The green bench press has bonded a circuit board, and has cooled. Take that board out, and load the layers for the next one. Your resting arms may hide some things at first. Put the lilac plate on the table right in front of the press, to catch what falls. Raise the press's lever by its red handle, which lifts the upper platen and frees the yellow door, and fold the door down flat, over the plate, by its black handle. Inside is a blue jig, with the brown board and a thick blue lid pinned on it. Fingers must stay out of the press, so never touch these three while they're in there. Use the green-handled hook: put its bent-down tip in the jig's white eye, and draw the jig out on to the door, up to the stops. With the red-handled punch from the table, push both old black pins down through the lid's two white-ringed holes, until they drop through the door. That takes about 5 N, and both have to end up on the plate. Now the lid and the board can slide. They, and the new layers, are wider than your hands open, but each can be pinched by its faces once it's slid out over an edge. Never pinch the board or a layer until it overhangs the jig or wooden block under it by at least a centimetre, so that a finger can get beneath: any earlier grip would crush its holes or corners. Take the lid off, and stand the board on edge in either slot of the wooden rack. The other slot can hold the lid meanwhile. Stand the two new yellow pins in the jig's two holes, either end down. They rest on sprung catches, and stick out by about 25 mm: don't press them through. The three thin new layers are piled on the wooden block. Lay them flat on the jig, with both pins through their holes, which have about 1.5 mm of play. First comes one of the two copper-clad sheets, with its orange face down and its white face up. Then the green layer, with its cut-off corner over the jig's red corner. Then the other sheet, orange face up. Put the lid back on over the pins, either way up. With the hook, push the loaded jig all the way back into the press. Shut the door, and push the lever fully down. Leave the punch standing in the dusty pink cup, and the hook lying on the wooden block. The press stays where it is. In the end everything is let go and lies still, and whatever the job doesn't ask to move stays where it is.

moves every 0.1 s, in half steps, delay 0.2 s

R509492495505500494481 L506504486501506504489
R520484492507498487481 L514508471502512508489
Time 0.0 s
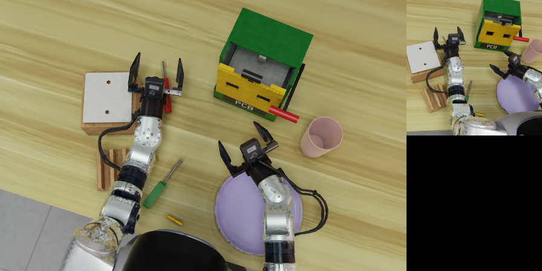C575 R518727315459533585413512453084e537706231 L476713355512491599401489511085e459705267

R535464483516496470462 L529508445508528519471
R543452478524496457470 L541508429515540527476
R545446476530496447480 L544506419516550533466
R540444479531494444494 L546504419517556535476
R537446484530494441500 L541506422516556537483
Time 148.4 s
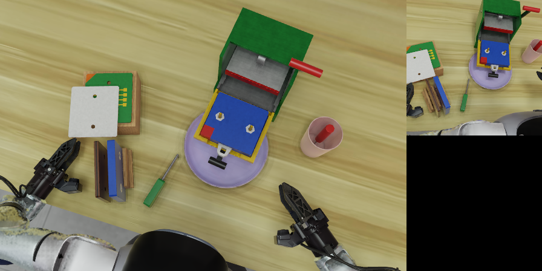C575 R537698282446499584499600501028e553692204 L431724310557499582500400500025e418684257

R491498505499494498500 L505500503
R482496510499488498500 L506500506
R466488519499472498500 L516500512
R455484522497462499500 L520500519
R446480521496454499500 L527498525
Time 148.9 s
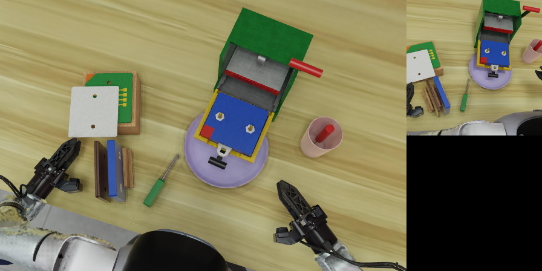C575 R535697284440499580501600502028e555691208 L432724310557500582501400500025e418684258

R442480516494452502500 L528496529500500500500
R442482516495452504500 L519496519
R442486516495452506500 L507496510
R463496509495470506500 L502496506
R484504501495486504500 L501496504
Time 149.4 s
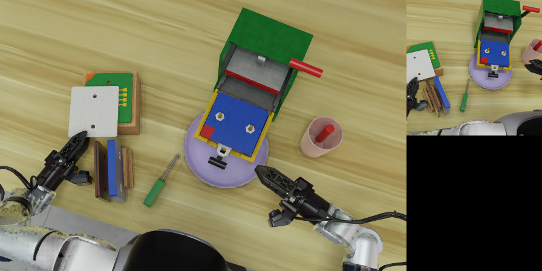C575 R523691289417500556502600503028e561689222 L436725314558501581501400500025e418684259

R497504499 L501496504499500498476
L499496504501500497476
R501496502 L501498504499500498490
R501494502
R501494502
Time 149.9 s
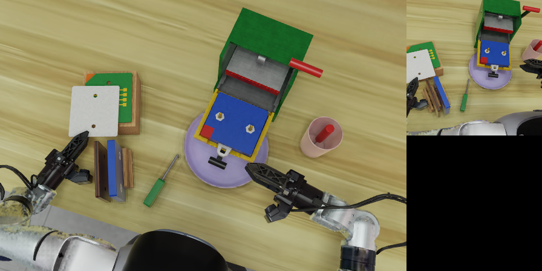C575 R520692289412500548500600500028e562689228 L437724315558500581500400500003e418683259

R501494502
hold
hold
hold
hold
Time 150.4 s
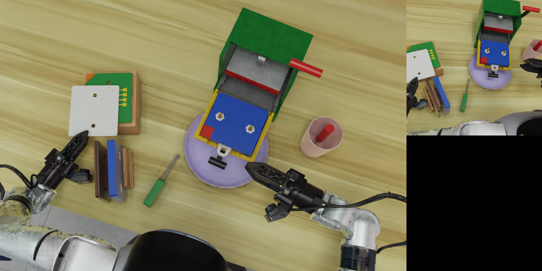C575 R520691290412499548500600501028e562689229 L437724315558500582500400500003e418683259

L499494498
L499488498
L502470499
L503454501504502499498
L520418498508526498498
L538392495511548496498
L562386485511564496498e493434517
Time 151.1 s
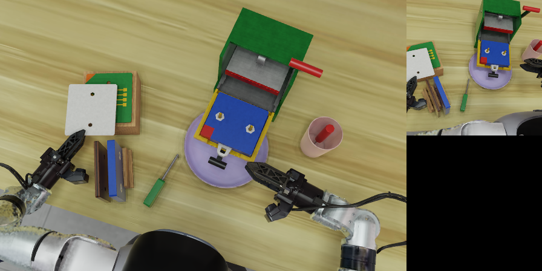C575 R520691290412499548500600501028e562689229 L436718314560502580501400501003e415677259

L578396476507566496498e500446515
L598408472507568496498
L613416471508568498498
L628440467502568499499
L632458461499566503499
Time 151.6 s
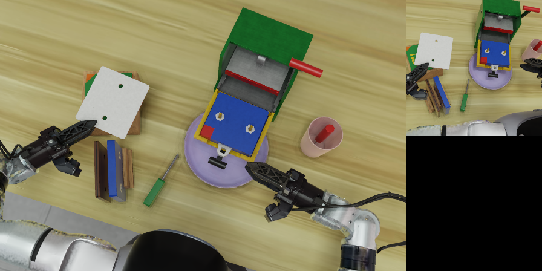C575 R520691290412499548500600501028e562689229 L451696312589496546499400493003e415665263

L638482459497564503499
Re507490496 L638498457495560506499
Re507490496 L637512456492556507499
L633520455490552509499
R496504499 L582512473493532504499
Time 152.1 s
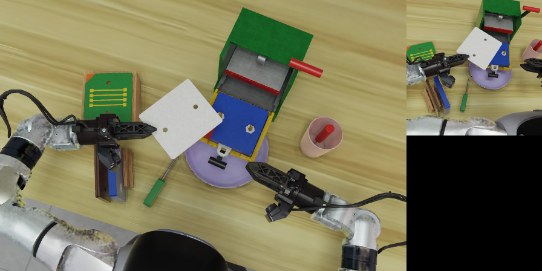C575 R521691290412499548499600500028e562688229 L482689304600498499498400495003e420669272

L533502492497512503499
L504496501
L504488501
L505486503503500495499
L505484503503500495498
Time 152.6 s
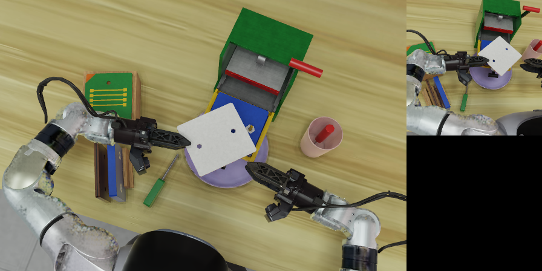C575 R520692290412499548500600501028e562688229 L495693300598502481503400501003e427675279

L505486503
L504490501
L503494501
L502496499
hold
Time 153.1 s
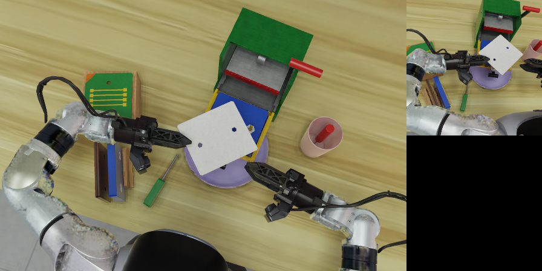C575 R520692290412499548499600501028e562688229 L495692300598501481501400500003e427675280

hold
hold
hold
R496500501
R494498502
R488498508
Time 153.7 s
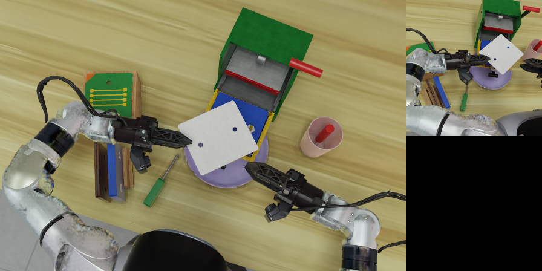C575 R520692290412499548500600501028e562688229 L495692300598501481501400500003e427675280

R481498512
R477496513
R478496511
R480496510
R482496510
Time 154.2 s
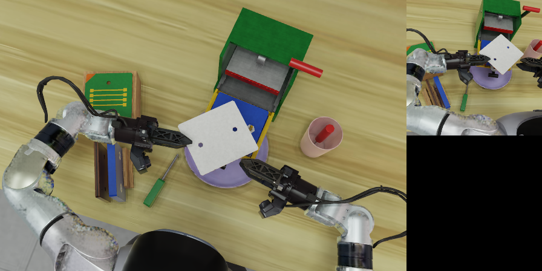C575 R517692292412501548501600501028e562688230 L495692300598501481501400500003e427675280

R482496510
R484496509501498502500
R483494507
R489496505
R494498502
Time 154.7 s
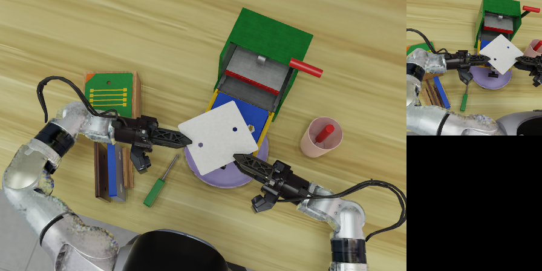C575 R514692294412501547501600501028e561689232 L495692300598501481501400500003e427675280

R496496501
R498496501
R498496501501500502471
R498498501501500502471
R498498501501500502485
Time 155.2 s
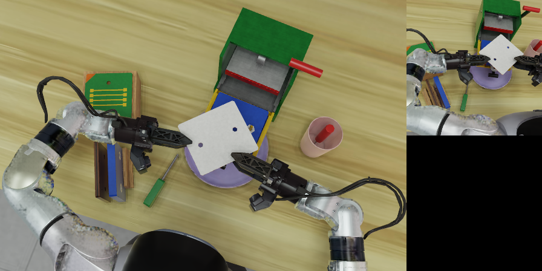C575 R513692294412501547501600501022e561689232 L495692300598501481501400500003e427675280

hold
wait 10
L500502500500502500522
L500502500500502500522
L498500501500500500515
L499496503
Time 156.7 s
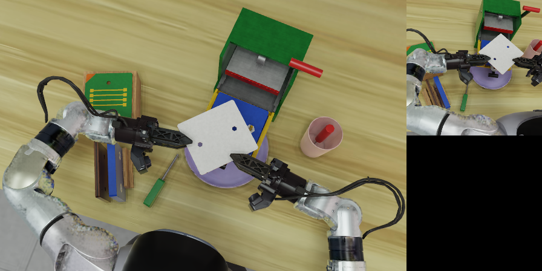C575 R513691294412500547500600501003e560690233 L495692300598501481501400500016e427675280

R506500498
R511500496
R527500494
R540502494
R538504509493508492498
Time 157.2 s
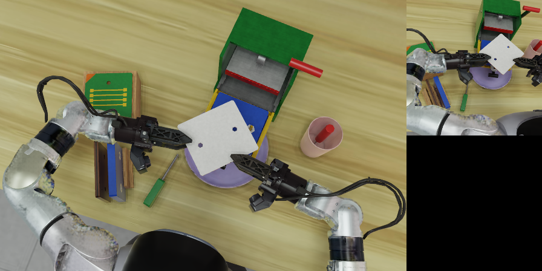C575 R513691294412499547500600502003e561689232 L495692300598501481501400500023e427675280

R529506525487514485498
R519510540488526481498
R510516547492534480498
R507524542503542489498 L490500503
R509528535513548496498 L481498506501498497500
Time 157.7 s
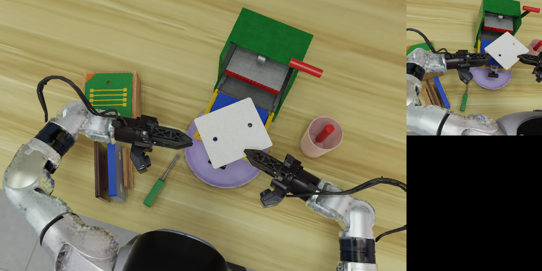C575 R520693298417511555510599495003e562687231 L495691300598500481501400500023e427675280

R503532524520554502498 L455494516502494499500
R501526516523556506498 L432488525504492499500
R493526513519556509498 L406484535509486508500
R486526510515556508498 L392482542511480515500
R474530510506556506498 L381484547517472528506
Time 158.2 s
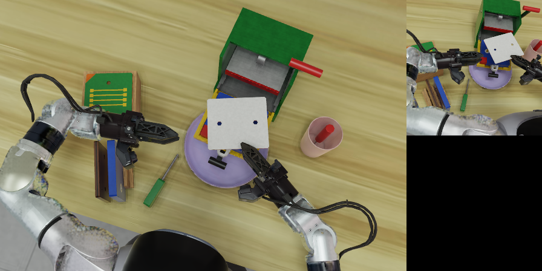C575 R519702303443504582505600498003e553698222 L487689303599499484499400498023e425672278

R468532510502554506498 L382490551521466535506
R478534515501534502498 L388500551523462541519
R491540519499516496498 L394508551523460541516
R495534512 L404520549519456542516
R490516503 L407532545517452543508
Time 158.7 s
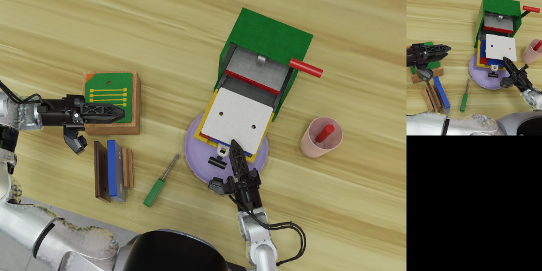C575 R515708306477498597498600502003e533707216 L462686313597522508523404486040e419661273

R486504496 L421536541513454536519
R486500496 L435540539512456532516
R486500496 L441558533501454529523
R486500496 L444574528494452527516
R489500497 L454592521479454519511
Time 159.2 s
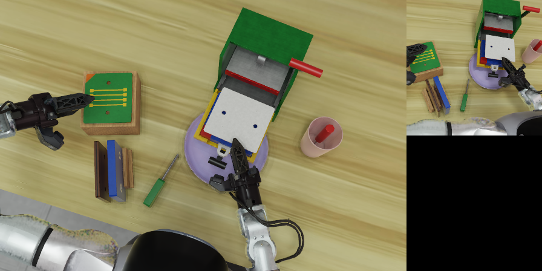C575 R516711307479499598500600501003e533707218 L444694321578548541556417491069e417655266

R493500498 L459606510467456514500
R496500499 L468610499458462507500
L470608492453468504500
L474588491458478500500
L474570489465486500500
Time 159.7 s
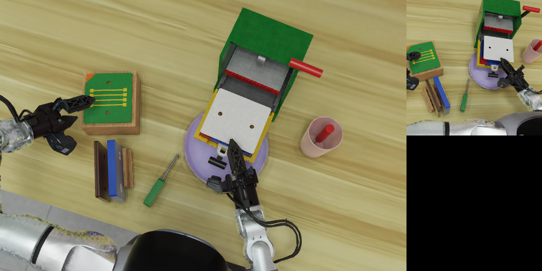C575 R514711307478499597500600501003e533707217 L437715324558564550561425525084e416660267

L474548483476492503500
L476526484485496505500
L481514487494498506500
L485510492495498506500
L487508491
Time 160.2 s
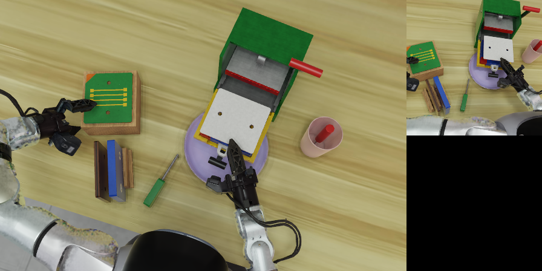C575 R514711307478499597500600501003e532707217 L436725324556571542557430543084e419669272

L490506495
L492504496
L495504497
L497502497
L495502497
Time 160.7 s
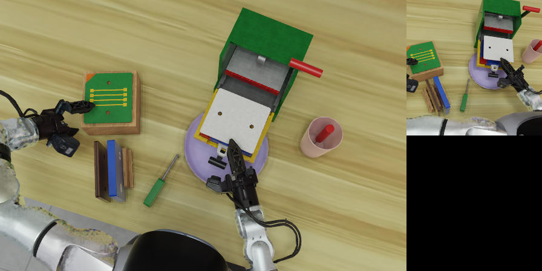C575 R514711307478499597500600501003e532707217 L435726323555573542558431544084e419669272

hold
hold
hold
hold
R502502499
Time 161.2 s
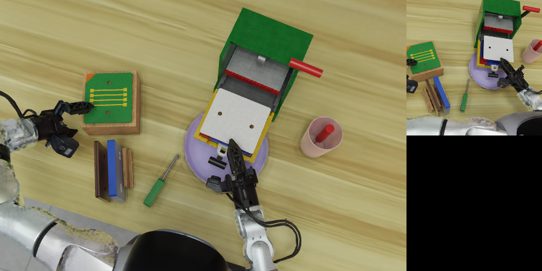C575 R514711307478499597500600501003e532707217 L434726323554573542558432544084e419669271

R501506497
R501510497499500503498
R502510499
R503506501
R503506503
R502506506
R502508508
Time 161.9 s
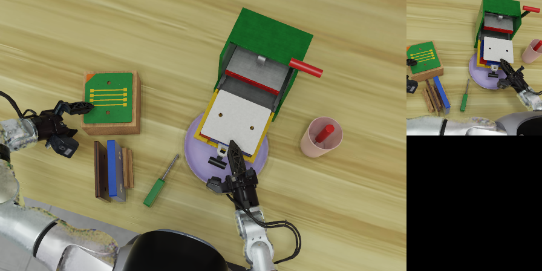C575 R515713307478500598500600500003e532707217 L434726323554573542558432544084e419669271

R502508508
R502510506
R501512504
R501514504
R501514504
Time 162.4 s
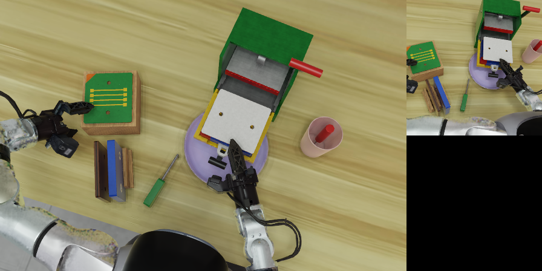C575 R515715308478499598500600501003e533707219 L434726323554573542558432544084e419669271

R501516504
R501514504
R501508502
hold
hold
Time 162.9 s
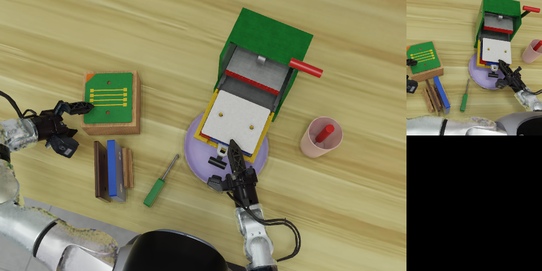C575 R515718308478499598499600500003e532708219 L434726323554573542558432544084e419669271

hold
R501498502500500500514 L503502503
R501496502500500500508 L506506505
L509514508
L510520512
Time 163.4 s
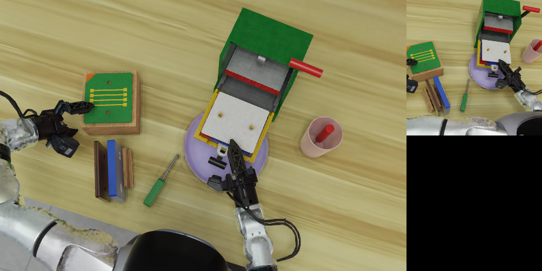C575 R515717309478498598499600502008e532708220 L434726323554573542558432544084e419669272

R503504495 L508524512
R503504491 L501528510
R506502477 L497528505
R509502468 L494526502
R511500461 L495516497
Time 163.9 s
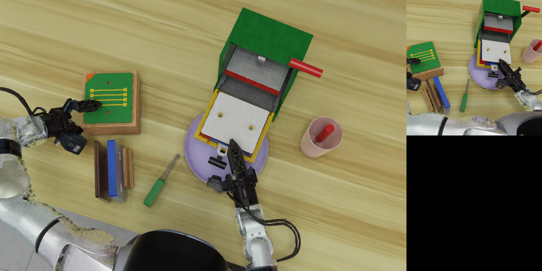C575 R515717308478499598499600501010e532707218 L437731326555572542558431544084e422673274

R510494459 L494512495
R533476452502498499504 L497510490
R558462444 L498510492
R585444451504498501514 L495510489495502504500e503502501
R599434463505498503512 L491510486495502504500
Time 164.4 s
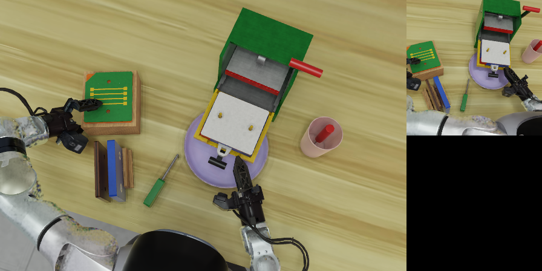C575 R520717298478502598500600498012e535705210 L437732327555571543557430543084e424675276

R572448482507498502507 L485510479
R534468494505500503500 L479510473
R510486499 L475510468
R506494498 L475510466495502504500
R506498498 L477510465495502504500
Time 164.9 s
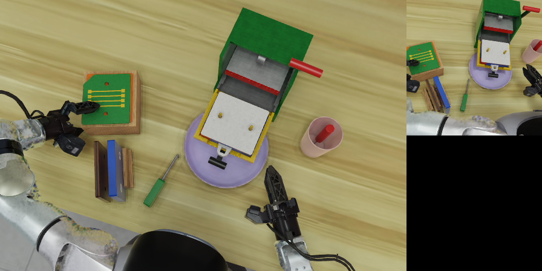C575 R533709292476500597500600500025e545698203 L435732325556571543556429543085e423675275

R506498498 L477510465495502504500
R504498499 L477510465
L475510466
L481510472
L488510481495502504500
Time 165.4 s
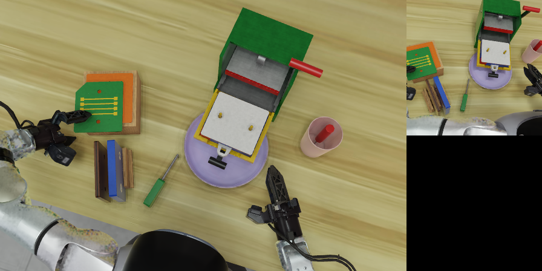C575 R534708292477499597500600501025e545697203 L431732320556571543556429543085e420673272

L492508488495502504500
L492508488495500504500
L495504489
L495498489
L498484492500498500500
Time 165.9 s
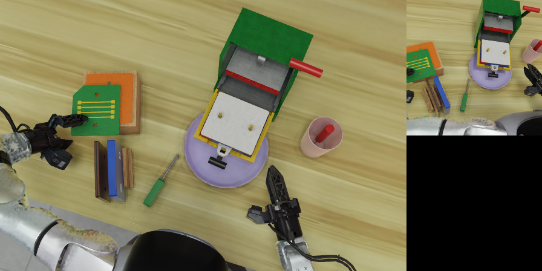C575 R534708292477499597500600501025e545697203 L429732318556571543557430543085e419672270

L499472496505496494500
L510470499524488476500
L520470504540482460500
L523472499550478453480
L525466505557478453480
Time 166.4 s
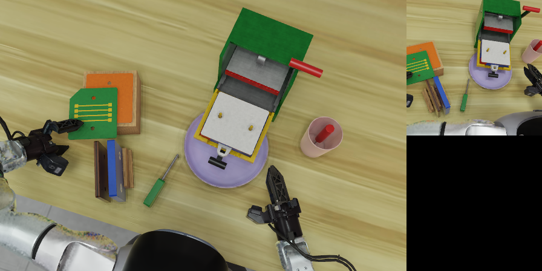C575 R534708292477499597500600501025e545697203 L428731314557568547552426543085e417670266

L523470499555478454469
L522470497555478456478
L519474494553478456469
L518476490552476457478
L508482493534484475489
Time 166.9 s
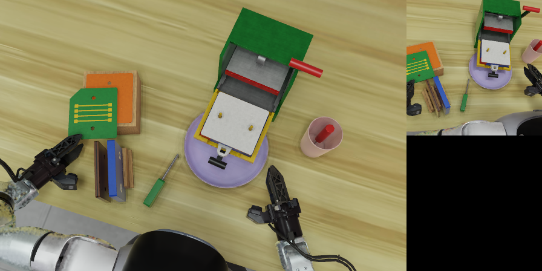C575 R534708292477499597500600501025e545697203 L433728311563524574516403518041e415677258

L497486497516492491500
L494490502506498500500
L498492501
L498494501
L498494501
